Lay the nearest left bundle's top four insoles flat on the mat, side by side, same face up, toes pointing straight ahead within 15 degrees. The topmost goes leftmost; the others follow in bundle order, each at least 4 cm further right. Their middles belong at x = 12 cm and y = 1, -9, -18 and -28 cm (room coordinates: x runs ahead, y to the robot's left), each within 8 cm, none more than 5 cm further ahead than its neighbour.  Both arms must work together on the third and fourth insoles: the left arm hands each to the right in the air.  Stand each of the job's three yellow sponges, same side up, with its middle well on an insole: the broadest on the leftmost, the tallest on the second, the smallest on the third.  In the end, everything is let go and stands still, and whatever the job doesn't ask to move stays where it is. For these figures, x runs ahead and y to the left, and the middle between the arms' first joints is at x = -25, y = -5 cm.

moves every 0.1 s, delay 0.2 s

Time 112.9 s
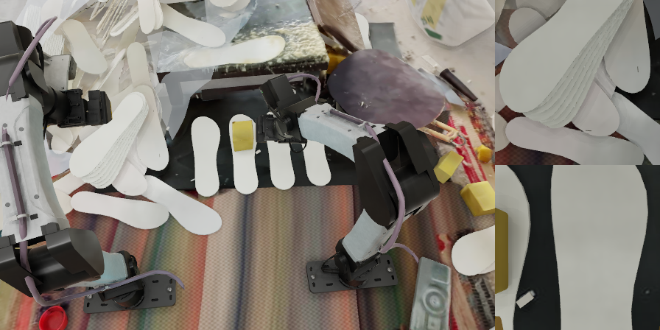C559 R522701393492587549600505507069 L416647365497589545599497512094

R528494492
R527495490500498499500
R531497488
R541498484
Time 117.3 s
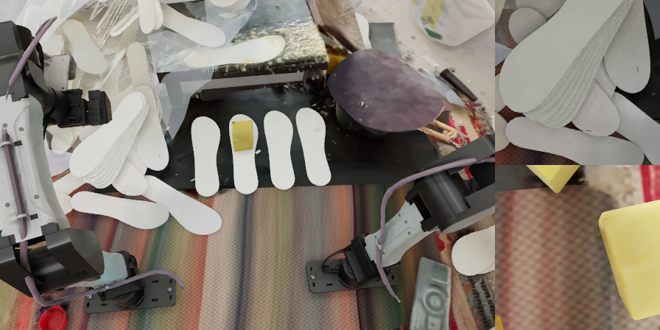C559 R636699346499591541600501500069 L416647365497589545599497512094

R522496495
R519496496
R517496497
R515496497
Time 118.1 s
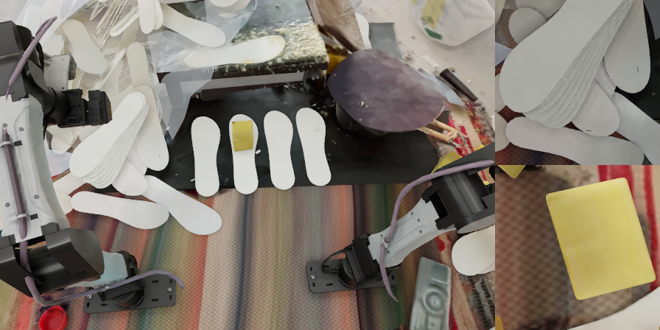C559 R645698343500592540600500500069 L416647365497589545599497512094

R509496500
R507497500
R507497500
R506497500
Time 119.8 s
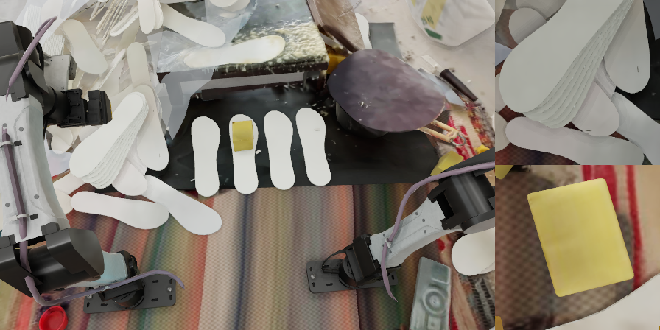C559 R648697343500591542600500500069 L416647365497589545599497512094

R500530511500497501506
R492534511499497504500
R489532513499498503500
R488530513499498503500
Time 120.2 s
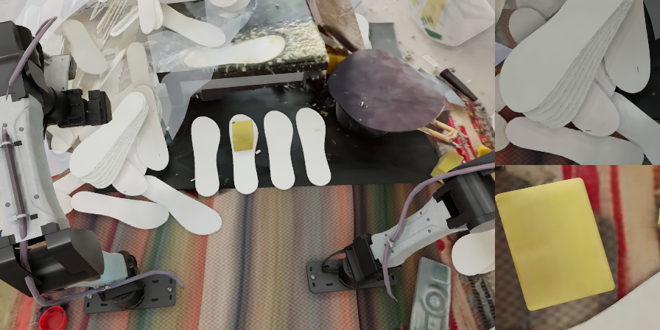C559 R651704344502590543600497501082 L416647365497589545599497512094

R487526510499499504500
R488523508499500504500
R489520507499501504500
R488518507499501504500
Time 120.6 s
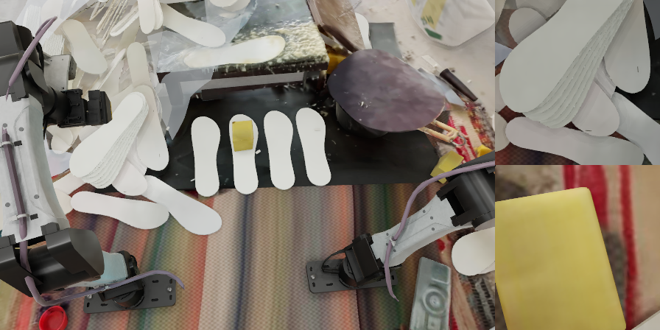C559 R652710347502590543600496504082 L416647365497589545599497512094

R488518506499501504500
R488518506499501504500
R488518506498501504500
R488517506498500504500
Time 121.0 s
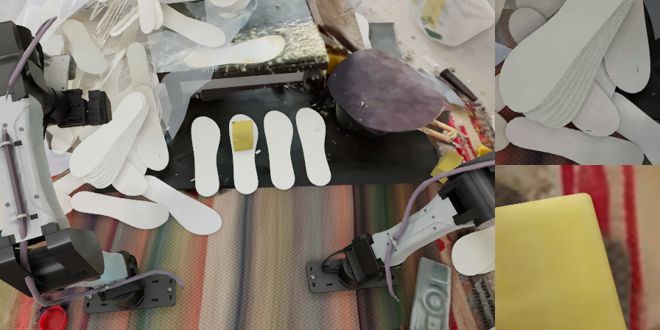C559 R652713349502590543600496503082 L416647365497589545599497512094

R488514504498500504500
R489511502499501503500
R490510501499501503500
R489509501499501503500
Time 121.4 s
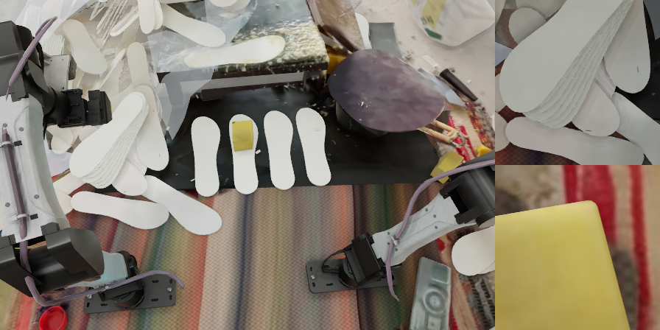C559 R651715350501590543600497504082 L416647365497589545599497512094

R490508501498501503500
R489508501498501503500
R490508501499501503500
R490508501499500503500
R490508501499500503500
R490508501499500503500
R490508501499500503500
R490508501499500503500
R491507502
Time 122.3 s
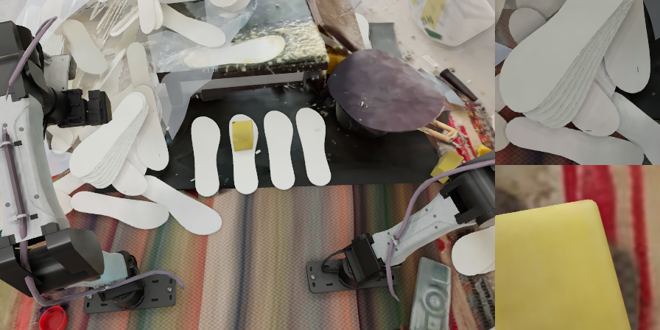C559 R651715350501590543600498503082 L416647365497589545599497512094

R494505502
R497502501
R499502500
hold
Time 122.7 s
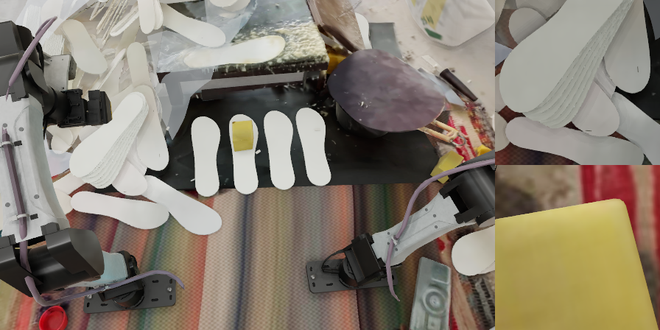C559 R649717350499590543600500504082 L416647365497589545599497512094

hold
hold
hold
hold
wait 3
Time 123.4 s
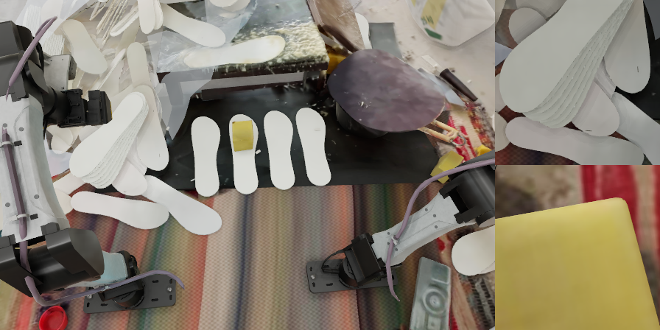C559 R649717350499590543600500503082 L416647365497589545599497512094

hold
R500500501499500500495
R500500500499500500495
R500500500499500500494
R501500499499500500494
R501499499499500500494
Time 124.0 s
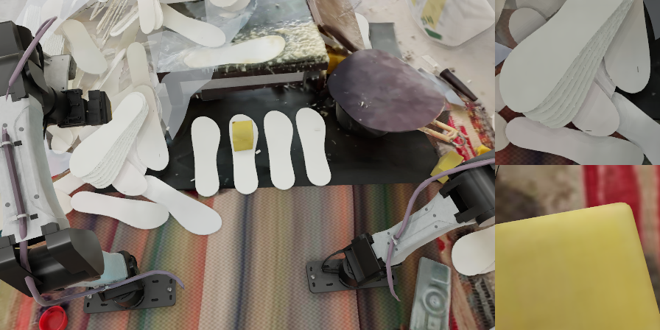C559 R648717351498590543600500503076 L416647365497589545599497512094

R501499499499500499494
R501499499500500499494
R501499499499500499494
R501498499499500499494
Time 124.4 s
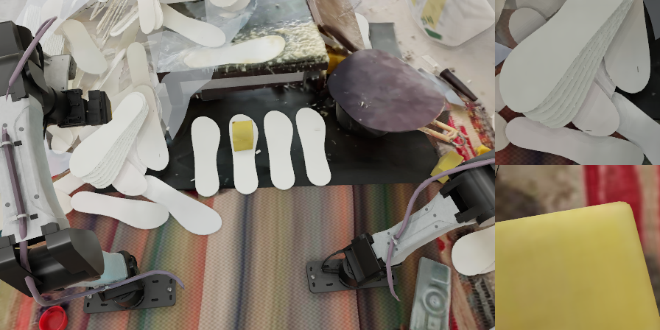C559 R648717351498590543600500503067 L416647365497589545599497512094

R501498499499501499494
R501498498499500499494
R501498498499500499494
R502498498500500499494
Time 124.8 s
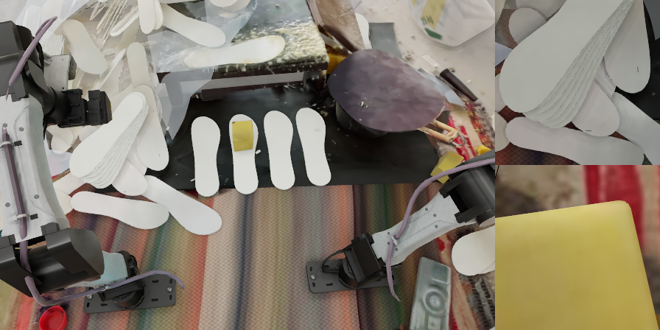C559 R648718351498590543600501503061 L416647365497589545599497512094

R502498498499500499495
R502498498499500499495
R501486498499500499507
R501475498
R496454498
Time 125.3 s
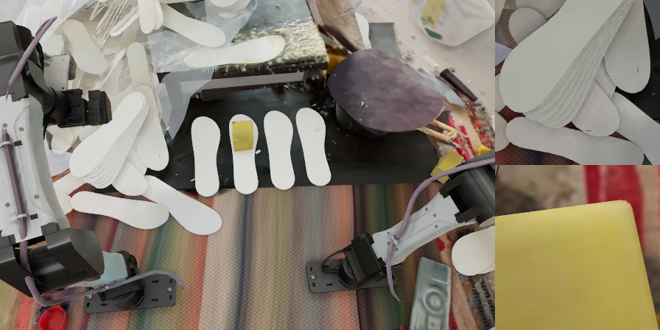C559 R648718351498590543600501503059 L416647365497589545599497512094

R495433500501500494500
R490430502502500490500
R486438503503500488500
R476452500502500492500
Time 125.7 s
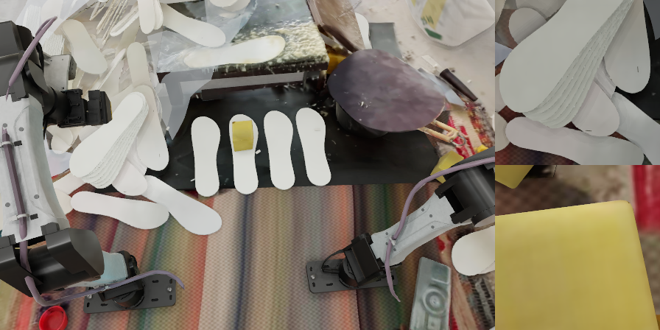C559 R641707350493591541600507503059 L416647365497589545599497512094

R478472497500500497500
R475479496
R470478496
R461473495500500497500
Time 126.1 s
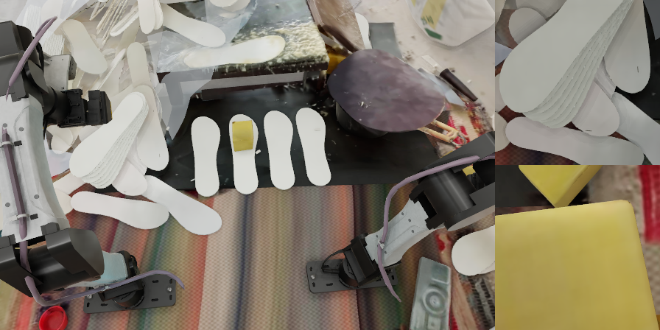C559 R634698351496591542600503504059 L416647365497589545599497512094

R474475496500500495500
R475477496500501495500
R470480495499501497500
R461478494
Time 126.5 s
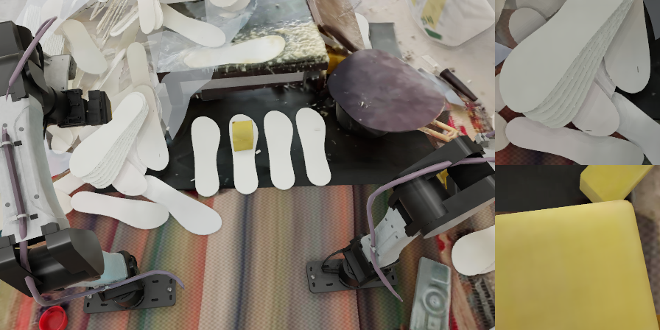C559 R624692351496590543600501505059 L416647365497589545599497512094

R474480495500501497500
R474480494500501496500
R469482494
R461479494
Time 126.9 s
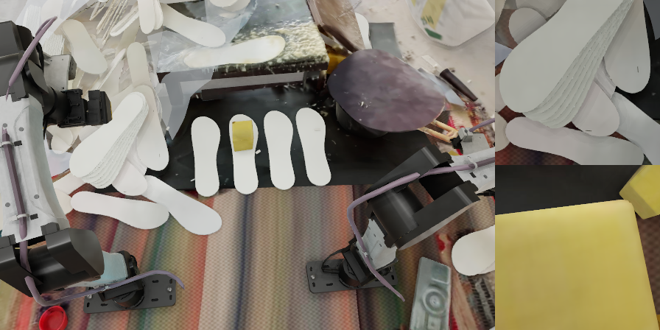C559 R614687351497590543600501506059 L416647365497589545599497512094

R475482495500502497500
R475483494500502497500
R469485493
R461481493
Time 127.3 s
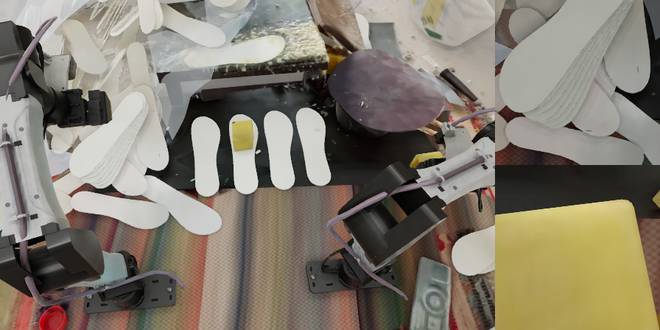C559 R603682350496590543600501507059 L416647365497589545599497512094

R475484494500502497500
R475487495499503498500
R469489496498503499500
R461486495499503498500
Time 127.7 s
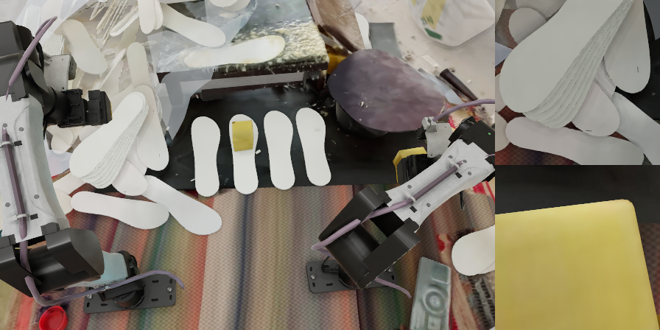C559 R592678350495590543600501509059 L416647365497589545599497512094

R475488494499505497500
R476491495499506498500
R472494497498506498500
R464492498499505498500
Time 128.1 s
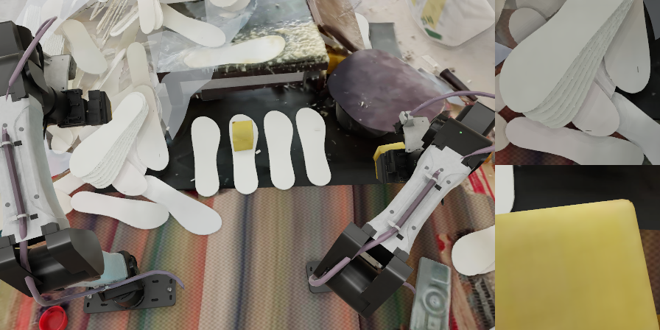C559 R580675351495590543599500511059 L416647365497589545599497512094

R477493495499507498500
R480496497499510498500
R476497500499509498500
R468496503500508498500
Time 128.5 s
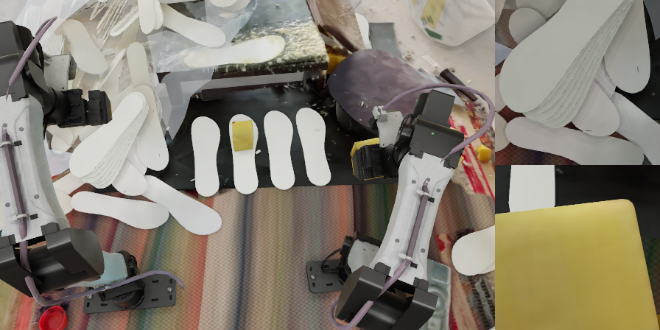C559 R567673353493591541599501514059 L416647365497589545599497512094

R484496502501510497500
R486497505502512497500
R482498510503511497500
R472499512503509497500
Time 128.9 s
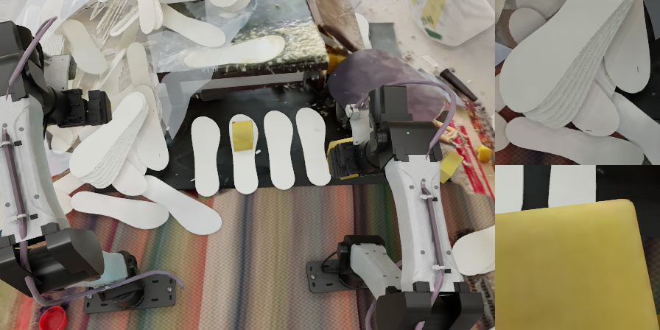C559 R556673354493592540599501515059 L416647365497589545599497512094

R485500509502510497500
R487500512503510497500
R482500516505509497500
R473501518505507497500
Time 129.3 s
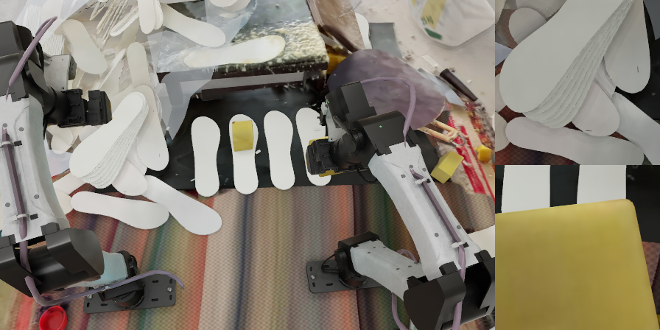C559 R545676357493593537599501514059 L416647365497589545599497512094

R485499514504507498500
R486498517505507498500
R481497521507506499500
R472500524506504499500
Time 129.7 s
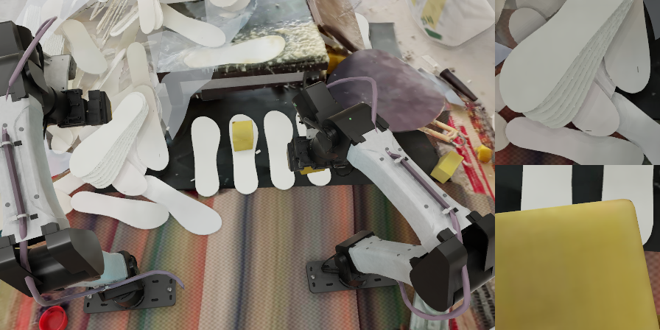C559 R536680361495593536599500513059 L416647365497589545599497512094

R482495519506505499500
R481492521507505499500
R476491525508504500500
R469494529508503500500
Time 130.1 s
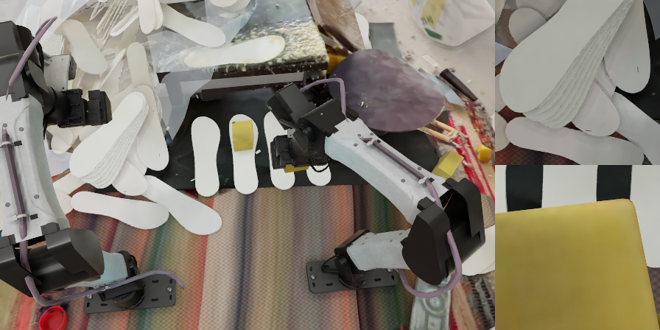C559 R527685365497594534599499512059 L416647365497589545599497512094

R480493522507503500500
R479492523507503500500
R474491526508503501500
R466495530508502501500
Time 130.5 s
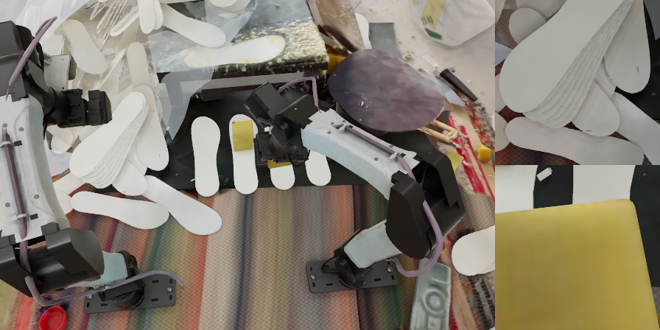C559 R519689370497594534599498512059 L416647365497589545599497512094

R478493522507503500500
R478492523507503500500
R473491527508503501500
R465495531508502501500
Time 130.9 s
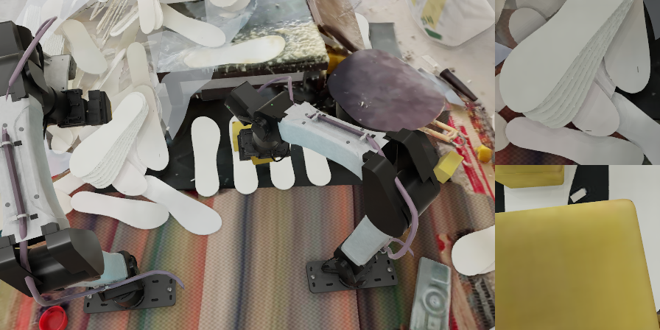C559 R509692375497594534599498512059 L416647365497589545599497512094

R476494523507502500500
R476493524507502500500
R472491527507502501500
R464494531508502501500
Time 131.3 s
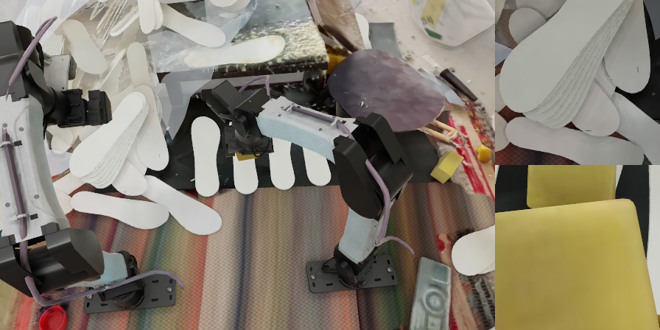C559 R500696380497594535599498513059 L416647365497589545599497512094

R475494524507502500500
R475494524507502500500
R471493527507502501500
R465496531507502501500
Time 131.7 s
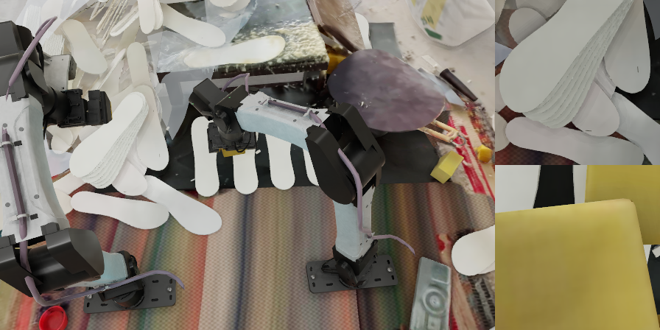C559 R490700385497594535599498513059 L416647365497589545599497512094

R476495523506502500500
R478499522506502499500
R476502523507502500500
R473506525507501500500
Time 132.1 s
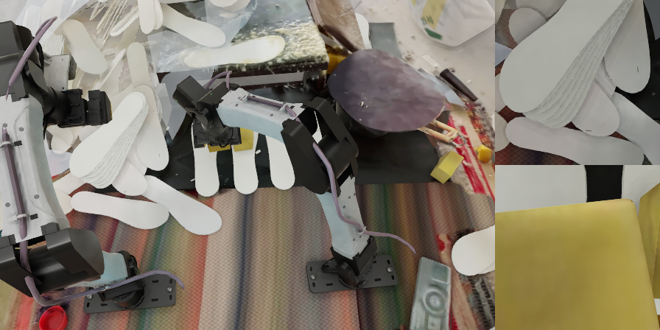C559 R481704391496593536599499513059 L416647365497589545599497512094

R481503520506501499500
R488503517506502500500
R493501516507502501500
R495502515507502501500
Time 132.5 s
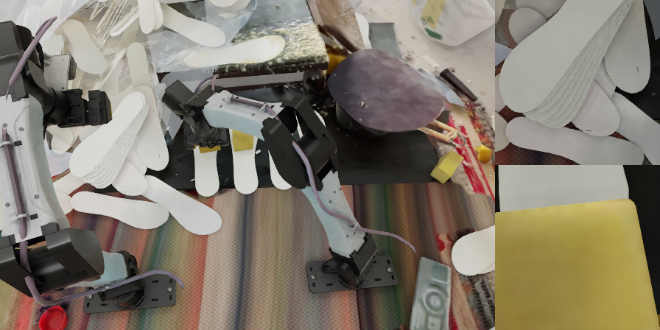C559 R475711394497594535599498514059 L416647365497589545599497512094

R499505511506502499500
R503508508504502497500
R505509506504502496500
R505508506504501497500
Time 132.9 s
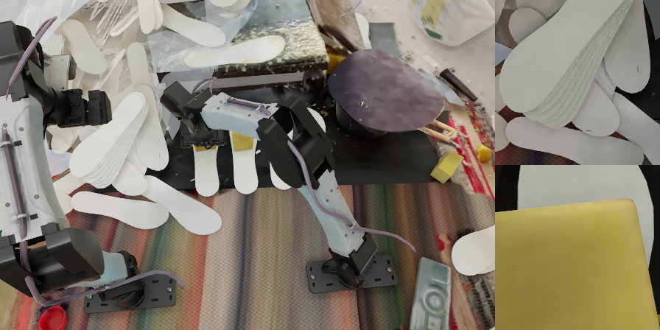C559 R472713396494592538599501513059 L416647365497589545599497512094

R505507506504501497500
R505506506504501497500
R504507506503501496500
R505504506503501496500
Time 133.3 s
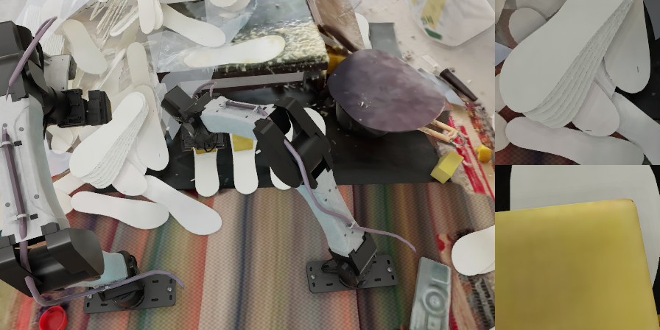C559 R472716396494592538599501513059 L416647365497589545599497512094

R505502506503501497500
R505501507503501497500
R505501506503501497500
R505501506503501497500
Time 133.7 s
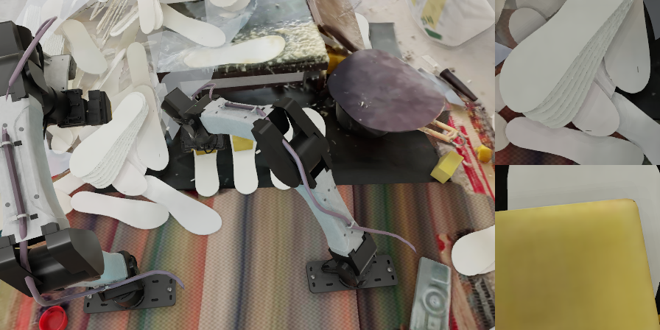C559 R472717397494592539599501513059 L416647365497589545599497512094

R505501506503501497500
R505501506503501497500
R505500506503501497500
R505500506503501497500
R505500505502501497500
R504500504502501498500
R504500504502501498500
R504500504502501498500
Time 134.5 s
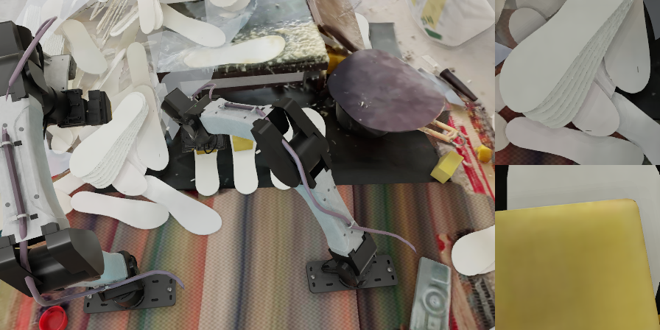C559 R472717397495592540599500513059 L416647365497589545599497512094

R504500504502501498500
R504500504
R503500503
R503500503
R502500502
R502500502
R501500501
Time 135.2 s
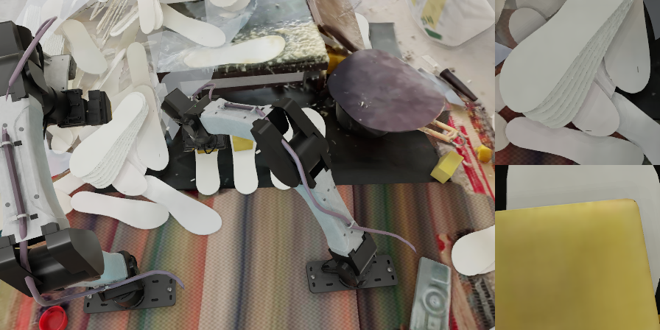C559 R472717398497591541599498512059 L416647365497589545599497512094

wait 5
R501500501500500499516
R501500501500500500516
R500499501500500500509
R499496500
